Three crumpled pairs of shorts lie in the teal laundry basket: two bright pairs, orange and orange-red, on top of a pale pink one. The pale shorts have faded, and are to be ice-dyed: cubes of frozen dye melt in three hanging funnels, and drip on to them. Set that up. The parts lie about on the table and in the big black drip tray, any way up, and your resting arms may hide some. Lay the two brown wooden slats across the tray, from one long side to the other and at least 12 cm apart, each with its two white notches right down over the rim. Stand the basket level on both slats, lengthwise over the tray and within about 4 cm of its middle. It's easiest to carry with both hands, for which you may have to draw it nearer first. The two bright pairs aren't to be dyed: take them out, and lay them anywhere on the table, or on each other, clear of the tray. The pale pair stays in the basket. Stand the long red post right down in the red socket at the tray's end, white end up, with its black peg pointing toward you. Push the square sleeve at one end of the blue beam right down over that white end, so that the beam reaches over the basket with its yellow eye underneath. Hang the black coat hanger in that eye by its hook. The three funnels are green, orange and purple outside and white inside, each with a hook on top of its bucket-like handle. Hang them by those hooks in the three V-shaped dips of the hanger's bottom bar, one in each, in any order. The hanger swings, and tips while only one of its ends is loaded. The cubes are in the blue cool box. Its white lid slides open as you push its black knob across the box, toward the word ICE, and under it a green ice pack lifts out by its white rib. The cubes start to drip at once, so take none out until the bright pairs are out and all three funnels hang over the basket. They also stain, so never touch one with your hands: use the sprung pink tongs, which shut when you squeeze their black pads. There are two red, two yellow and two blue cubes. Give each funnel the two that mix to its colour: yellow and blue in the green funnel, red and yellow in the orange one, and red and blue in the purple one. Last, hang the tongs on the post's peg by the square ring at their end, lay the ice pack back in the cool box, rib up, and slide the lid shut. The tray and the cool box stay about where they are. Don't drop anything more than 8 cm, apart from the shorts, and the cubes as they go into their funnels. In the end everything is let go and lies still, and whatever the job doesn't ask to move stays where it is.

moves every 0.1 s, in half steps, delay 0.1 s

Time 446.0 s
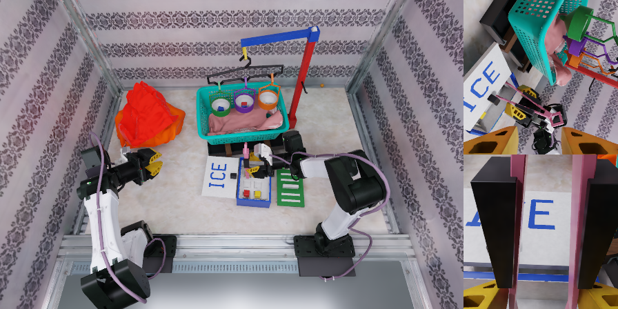C560 R514712364407536506506497600042 L445679351568539562507413548026

R499516504
R499516504
R499514504
R499508504
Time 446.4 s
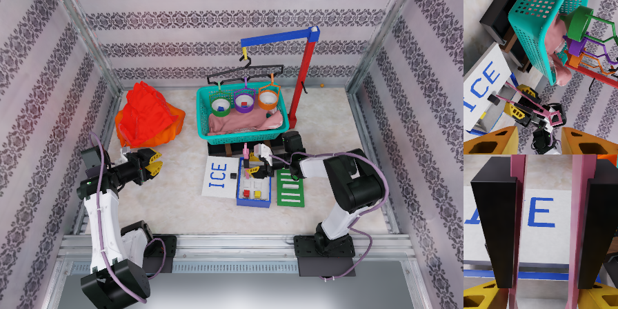C560 R514713364407536506506498600042 L445679351568539562507413548026

R499504504
hold
hold
hold
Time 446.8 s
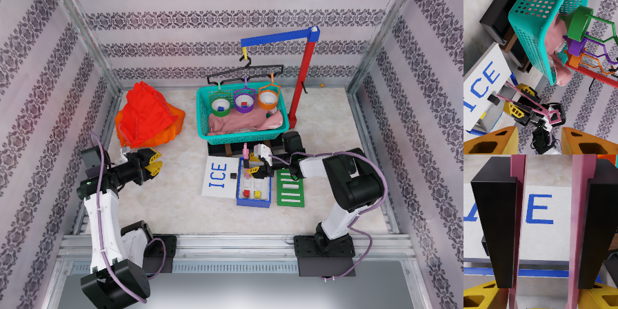C560 R514714364407537507507498600042 L445679351568539562507413548026

hold
R500500500499500498487
R500500500498500501487
R500498500498498501492
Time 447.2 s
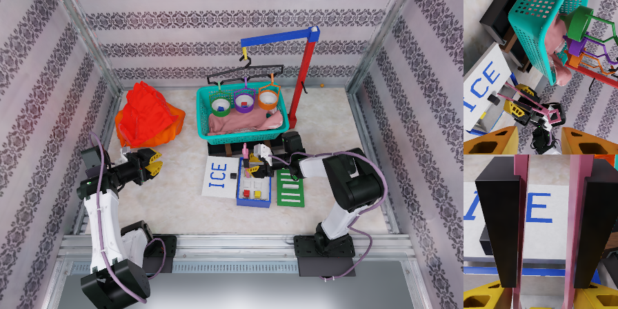C560 R514714364407537507507498600034 L445679351568539562507413548026

hold
hold
hold
R499492496
R498486494496498499500
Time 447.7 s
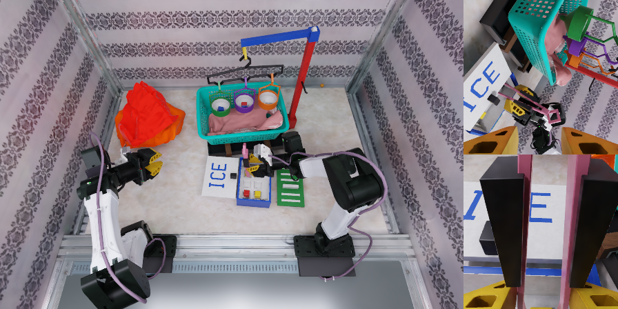C560 R514714364407537507507498600031 L445679351568539562507413548026

R498478494
R498472494
R499458496
R499444496
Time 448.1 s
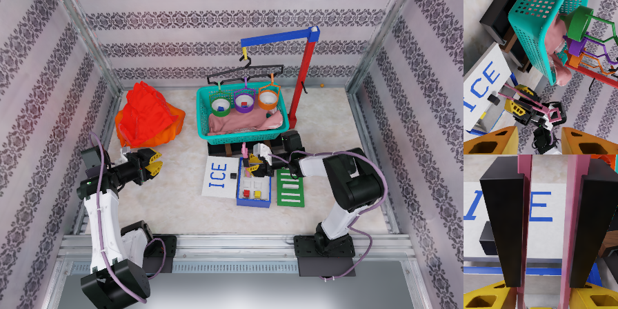C560 R514714364408539506507501600031 L445679351568539562507413548026

R497430499
R496424499508500504500
R497416499505500502500
R496410495
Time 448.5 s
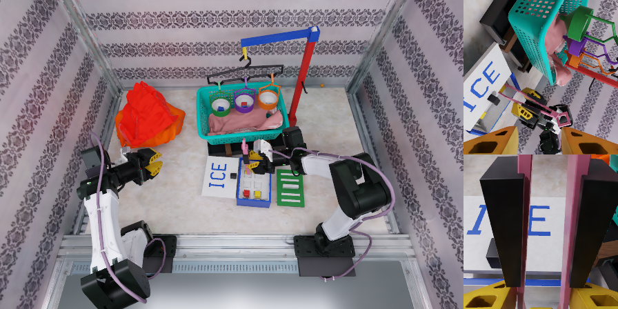C560 R514706364408538507507500600031 L445679351568539562507413548026

R496404495
R497404492
R498432488
R500458487
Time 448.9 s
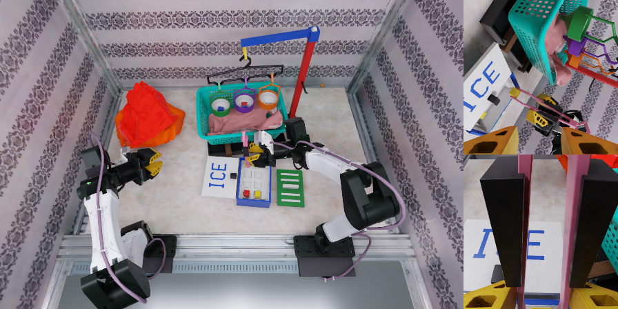C560 R514694366407537507507498600031 L445679351568539562507413548026

R499478485
R500480489
R499476492
R498474494
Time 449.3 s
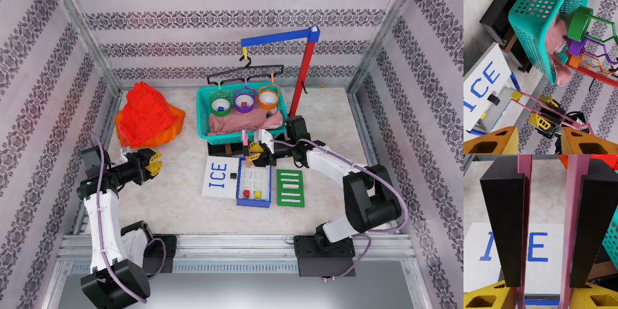C560 R514694365408538506507501600031 L445679351568539562507413548026

R499476496
R497480499
R499490503
hold
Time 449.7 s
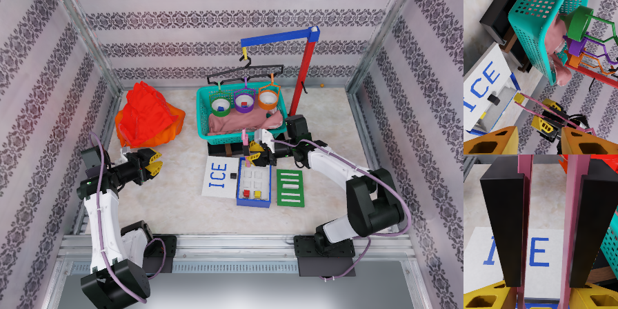C560 R514691364407537506506498600031 L445679351568539562507413548026

hold
hold
R497486520498514501500
R493470541499526503500
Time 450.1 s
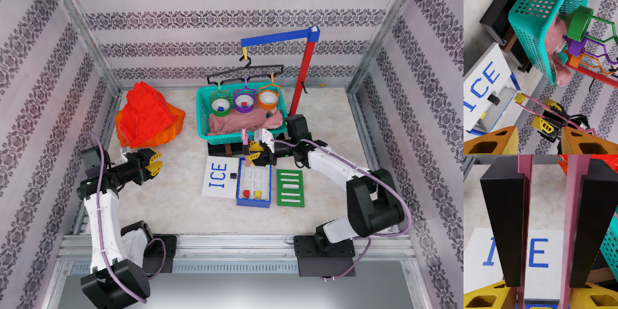C560 R514691364408538507507499600031 L445679351568539562507413548026

R485442554505538507500
R480414564512546511500
R484404569518550515500
R494404572521552516500
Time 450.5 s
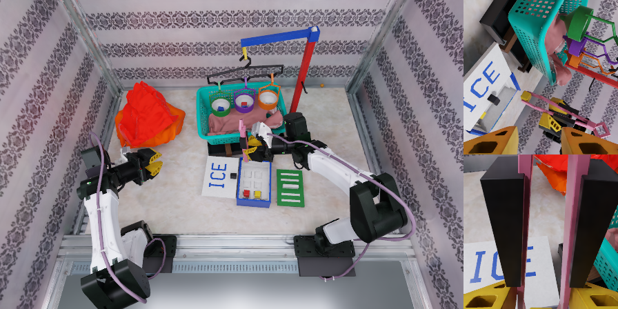C560 R511686369410538520522501597031 L445679351568539562507413548026

R510414575521554516500
R518420574522554515500
R530416572527552516500
R536410570529550517500
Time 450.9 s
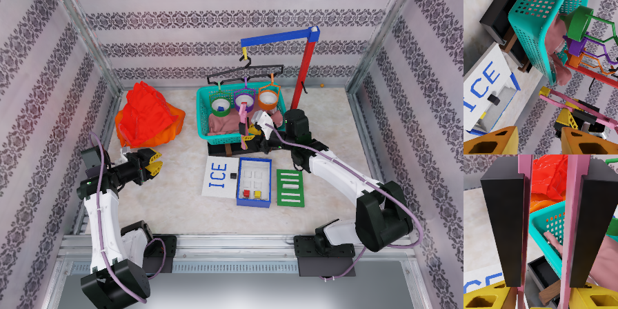C560 R512677376416533542544498590031 L445679351568539562507413548026

R545406567532550518500
R551404567532550518500
R560406566532550518500
R566408566532550518500
